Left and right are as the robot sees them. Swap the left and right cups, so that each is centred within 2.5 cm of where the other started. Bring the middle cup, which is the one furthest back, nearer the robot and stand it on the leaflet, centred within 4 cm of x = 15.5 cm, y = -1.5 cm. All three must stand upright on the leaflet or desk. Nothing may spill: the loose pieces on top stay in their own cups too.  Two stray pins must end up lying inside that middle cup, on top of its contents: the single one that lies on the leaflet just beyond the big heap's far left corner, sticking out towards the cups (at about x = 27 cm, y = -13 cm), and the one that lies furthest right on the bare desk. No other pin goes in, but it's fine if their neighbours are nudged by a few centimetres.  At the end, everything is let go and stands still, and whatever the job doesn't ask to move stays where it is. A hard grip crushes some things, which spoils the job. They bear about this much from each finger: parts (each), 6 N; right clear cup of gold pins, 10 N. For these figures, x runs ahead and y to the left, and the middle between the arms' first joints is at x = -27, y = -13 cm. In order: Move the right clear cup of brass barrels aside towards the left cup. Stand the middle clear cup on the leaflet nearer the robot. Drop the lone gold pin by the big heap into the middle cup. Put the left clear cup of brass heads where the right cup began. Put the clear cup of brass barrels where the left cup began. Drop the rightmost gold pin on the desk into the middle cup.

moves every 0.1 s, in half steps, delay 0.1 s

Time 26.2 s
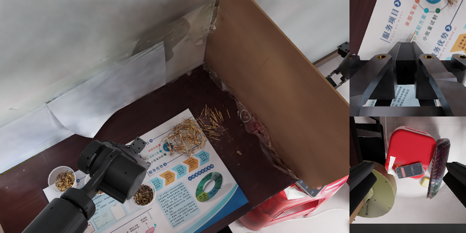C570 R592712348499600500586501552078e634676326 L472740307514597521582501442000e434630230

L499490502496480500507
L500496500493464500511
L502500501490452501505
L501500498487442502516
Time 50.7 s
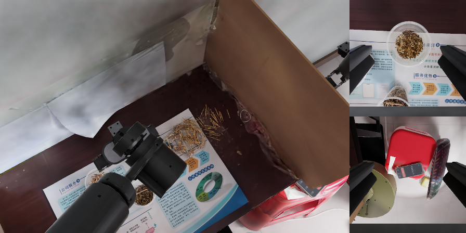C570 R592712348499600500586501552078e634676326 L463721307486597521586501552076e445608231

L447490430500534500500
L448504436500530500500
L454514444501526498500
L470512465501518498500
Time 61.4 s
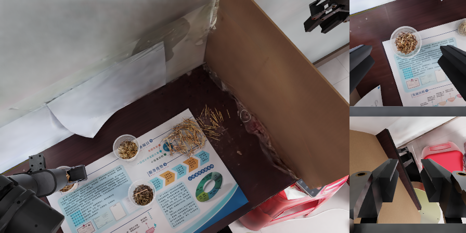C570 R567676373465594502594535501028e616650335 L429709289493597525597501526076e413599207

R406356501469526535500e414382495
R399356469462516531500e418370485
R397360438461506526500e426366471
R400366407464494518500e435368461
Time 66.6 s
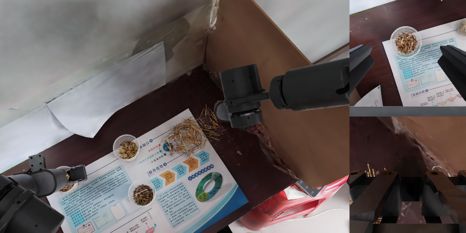C570 R530738344505591542599500487000e573607307 L429709289493597525597501526076e413599207

R500512500
R500508500
R500508500
R500506500e506514513
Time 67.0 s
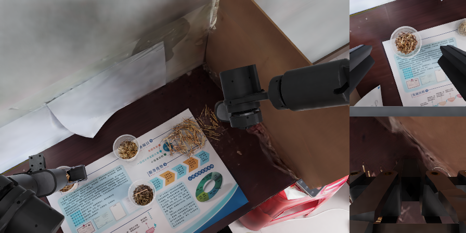C570 R531740344506591542599500486000e573609308 L429709289493597525597501526076e413599207

R500504500e507512516
R500504500
hold
R501504498
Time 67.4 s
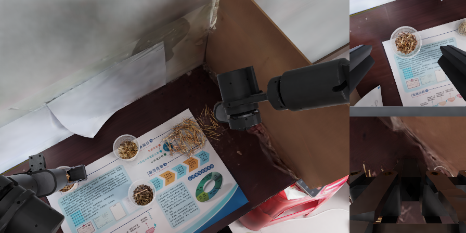C570 R530740344506591542599500487000e573610309 L429709289493597525597501526076e413599207

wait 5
R500504500
R500504500
R500504500
R499504502
R500504500
R500504500
R500506500
R499504502
R499504502
R499504502
R500504500
R500506500
R500504500
R499504502
R499500502
R500496500
R503498495
R505500491
R509500477497500501500
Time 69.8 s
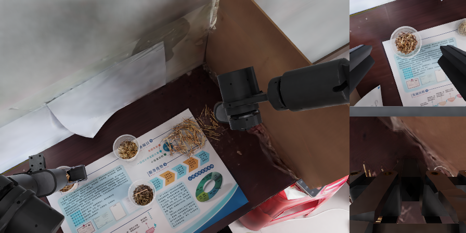C570 R531740343506590542599500486000e573610309 L429709289493597525597501526076e413599207

R512500465496500500500e508496510
R508500460496500500500e505498508
R504500455
R505500454497500501500
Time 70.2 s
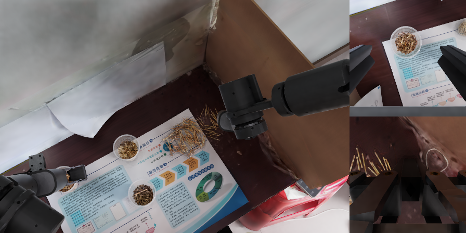C570 R533740336505592540599500486000e574608309 L429709289493597525597501526076e413599207

R502500454
R499500455497500501500
R500500453e497504501
R501500452e499508502
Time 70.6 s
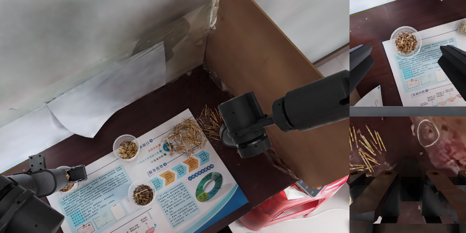C570 R533740326505592538599501486000e572607307 L429709289493597525597501526076e413599207

R500502453497498501500
R501502456
R502500459497500501500
R500500469
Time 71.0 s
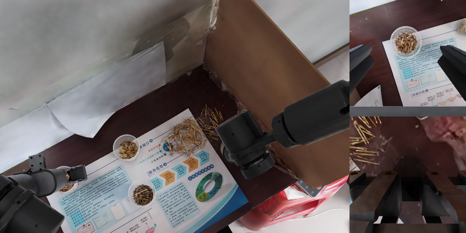C570 R534740317505593537599500486000e571608306 L429709289493597525597501526076e413599207

R499500483e502514508
R499500490e503514514
hold
R502492501498500499514
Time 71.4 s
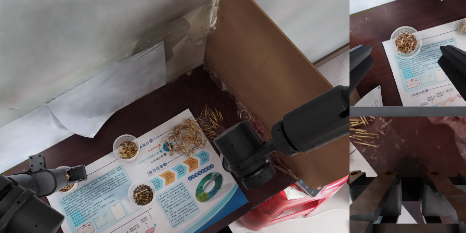C570 R533740313504593536599501486000e571608306 L429709289493597525597501526076e413599207

R502484501498500499514
R500480500500500500527
R500478500500500500517
R500486500500500500510e507502511
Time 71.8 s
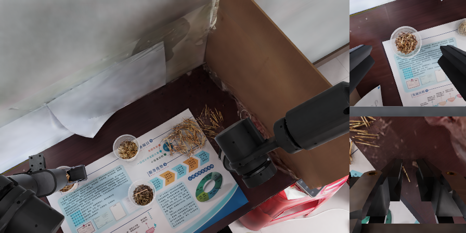C570 R533737313505594535599500486025e572607307 L429709289493597525597501526076e413599207

Re505508510
hold
hold
hold
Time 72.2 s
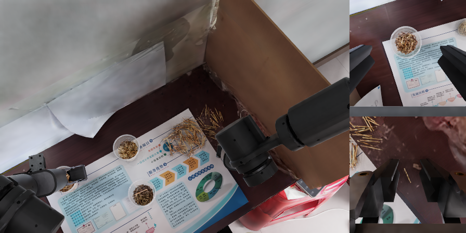C570 R533736313504593536599500487026e573607308 L429709289493597525597501526076e413599207

Re498500499
R501500498499498497500e500500500
R503502499498494496500e500500500
R505502499498492496500e502498501
R505502499497488493500e500500500
R505502499495486492500e500500500
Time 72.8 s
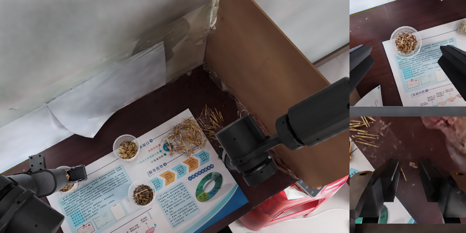C570 R535737312506594534600496493026e573607308 L429709289493597525597501526076e413599207

R507502497496484491500e500498500
R508502498496482491500e500500500
R508504498495480490500e502498501
R509504496493478489500e502498501
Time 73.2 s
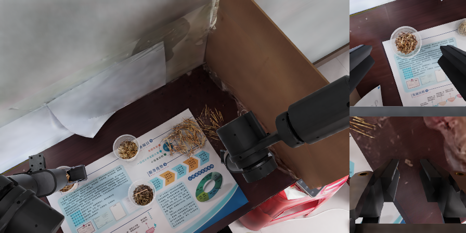C570 R537738311509595531599488508026e573607308 L429709289493597525597501526076e413599207

R508504495492476490500e503496502
R507504497492474490500e503496502
R508502498491472488500e502498501
R509502496491470488500e502498501
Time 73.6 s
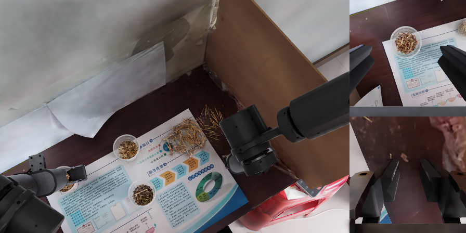C570 R538739310511596527594481529026e574606309 L429709289493597525597501526076e413599207

R506504494490470489500e503498502
R505504496490470489500e503496502
R505502496489468491500e503496502
R505502496489466491500e505494503
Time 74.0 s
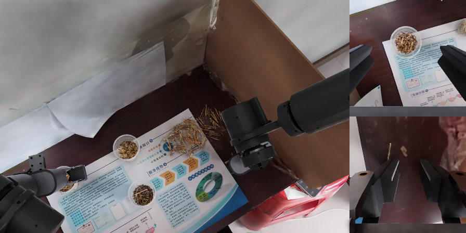C570 R539739309512597522582478552026e574605309 L429709289493597525597501526076e413599207

R503502499489468491500e503496502
R501502498488468493500e503496502
R500500496488466493500e505496503
R499500497490466494500e503496502
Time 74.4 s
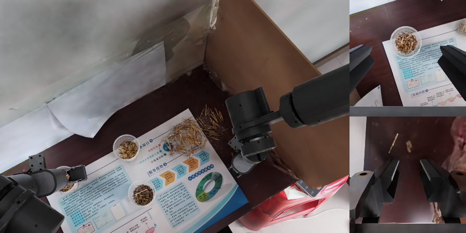C570 R540740309513598517564479574026e575604310 L429709289493597525597501526076e413599207

R497500498489466495500e503496502
R496500500489466495500e503496502
R496500500490466497500e503496502
R496500500489466498500e503496502
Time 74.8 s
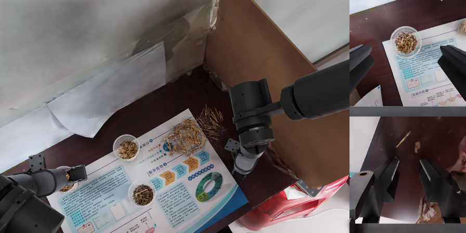C570 R539740308513598512541484590026e576604310 L429709289493597525597501526076e413599207

R493500500489468498500e503496502
R492498502491468499500e503496502
R493498500491468499500e503496502
R492498502493472500500e503496502
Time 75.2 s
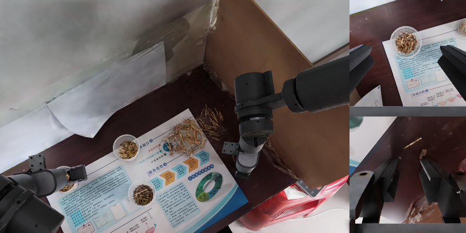C570 R538740308511599507516491598026e577603311 L429709289493597525597501526076e413599207

R492498502493472500500e503496502
R492498502492472502500e503496502
R491498504493476503500e503496502
R490498505496476502500e503498502
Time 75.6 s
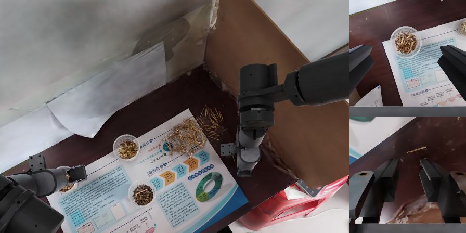C570 R536739309509600504495496600026e578602311 L429709289493597525597501526076e413599207

R491498504496478502500e502498501
R492498502496480502500e502498501
R492496505496482502500e502498501
R493498503497486501500e500500500
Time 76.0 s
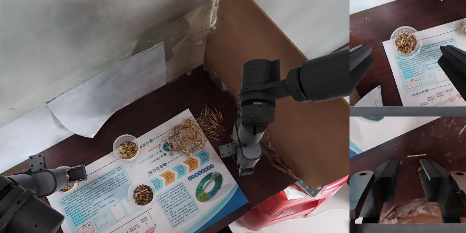C570 R535739309507600502479499598026e578602312 L429709289493597525597501526076e413599207

R493498503497488501500e500500500
R495498501497488501500e500500500
R496498502499494502500e500500500
Re500500500
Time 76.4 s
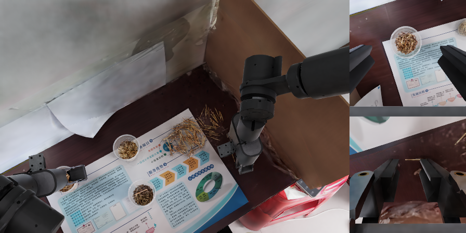C570 R534739310505600501472500596026e578602312 L429709289493597525597501526076e413599207

Re500500500
hold
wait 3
R500504500500498500492
R499506502500498500492
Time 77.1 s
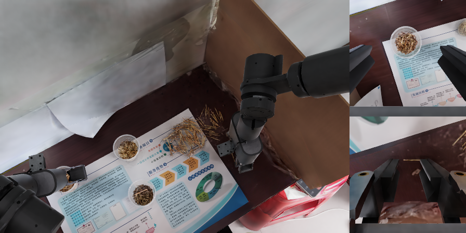C570 R533739310505600501472500596025e578602312 L429709289493597525597501526076e413599207

R501506503500500500494
R501504503
R499504502
R500504500
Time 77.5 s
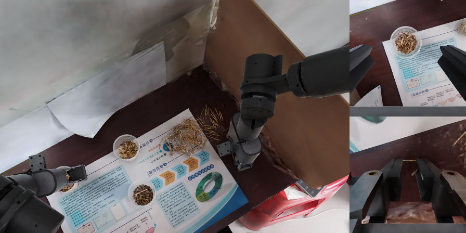C570 R533739311505600501472500596017e578602312 L429709289493597525597501526076e413599207

R502504501
R499506502
R499506502e504512509
Re505510510
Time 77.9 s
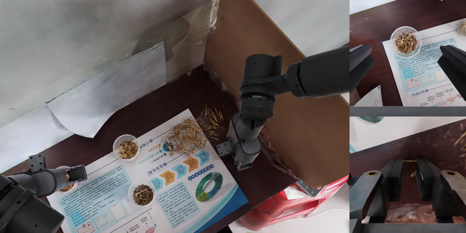C570 R533741311505600502471500596017e578603312 L429709289493597525597501526076e413599207

R500502500
R500504500
R500506500
R500504500
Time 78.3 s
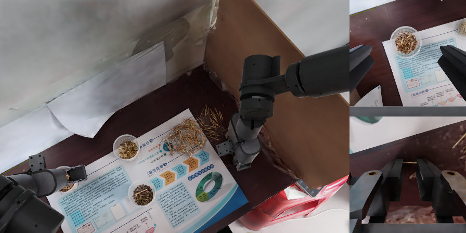C570 R533741311505600502471500596017e579604313 L429709289493597525597501526076e413599207

hold
hold
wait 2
R500500500500500500491
R500500500500500500491
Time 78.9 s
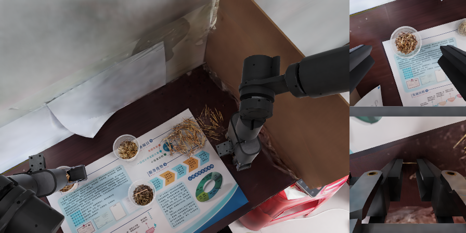C570 R533741311505600501471500596015e579604314 L429709289493597525597501526076e413599207

R500500500500500500494
hold
hold
hold
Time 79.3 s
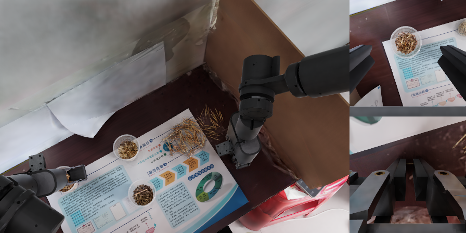C570 R533741311504600502471500596008e579604313 L429709289493597525597501526076e413599207

R500496500
R500490500
R500484500
R500478500
R499476502
R499476502
R500486500
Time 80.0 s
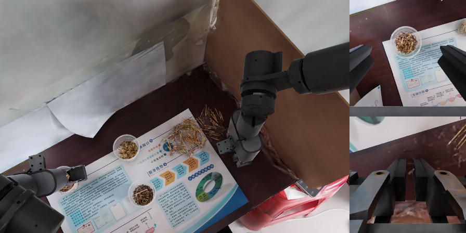C570 R533736311505600502472500596008e580601313 L429709289493597525597501526076e413599207

R500496500
hold
hold
R492492498
R484486495498500503500
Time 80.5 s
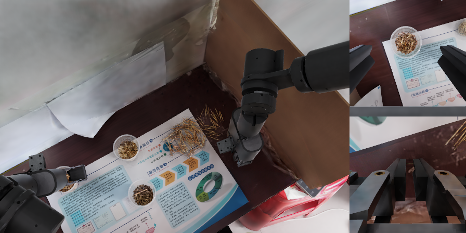C570 R533736311505600501472500596008e580600313 L429709289493597525597501526076e413599207

R469470486498498508500
R452456478497498512500
R435444472495498516500
R426438467494498517500
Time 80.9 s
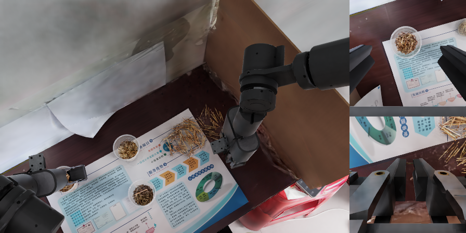C570 R524727307497600499470500596008e581597312 L429709289493597525597501526076e413599207

R416454461492498521500
R407470460493498524500
R404486458492498525500
R400500456491496527500e488538509
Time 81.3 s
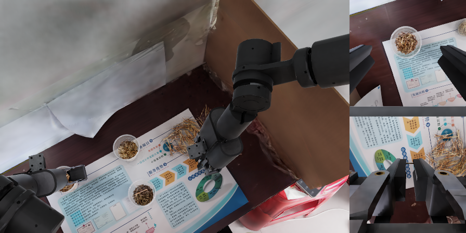C570 R504719299479598493469500595008e580597312 L429709289493597525597501526076e413599207

R402504457492496525500
R405506456492496525500
R419506460492498521500
R431504467493498519500
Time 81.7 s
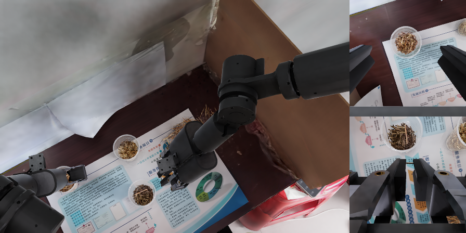C570 R484720290462592487467500594008e577605313 L429709289493597525597501526076e413599207

R455502477494498513500
R473502486496500507500
R488502493
R498500496
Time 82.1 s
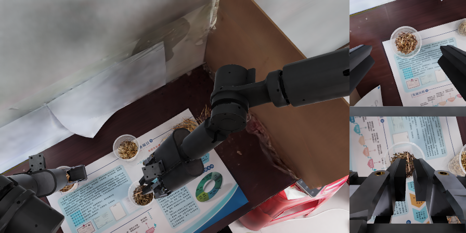C570 R477720287456589484466500594008e576609313 L429709289493597525597501526076e413599207

hold
hold
R499506497
R498512492
R499518490
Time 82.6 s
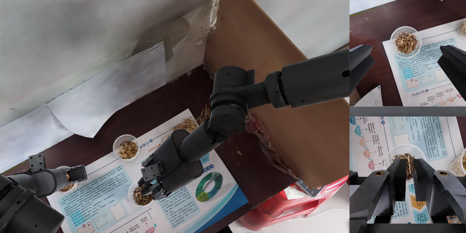C570 R476721286456588484466500594008e575610312 L429709289493597525597501526076e413599207

R499524490
R500522496
R501516498
R500508500500500500508
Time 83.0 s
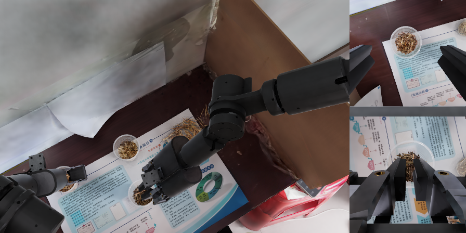C570 R476726285456588484466501594008e574612312 L429709289493597525597501526076e413599207

R500502500500500500508
R500500500500500500506
hold
hold
